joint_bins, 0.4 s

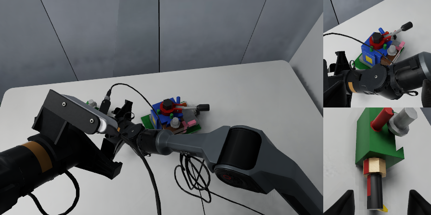R joints 56 143 -99 -83 20 59, 408 160 61, 67 40 -62, 73 -47 49, 48. L joints -42 50 -51 4 40 -6, 214 123 349, 60 -52 -60, -64 -77 2, 70. Camera 10 48 710, 55 -8 -83, -14 -99 0

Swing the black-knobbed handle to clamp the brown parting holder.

128 128 128 129 128 126 120 128 128 128 128 128 128 179
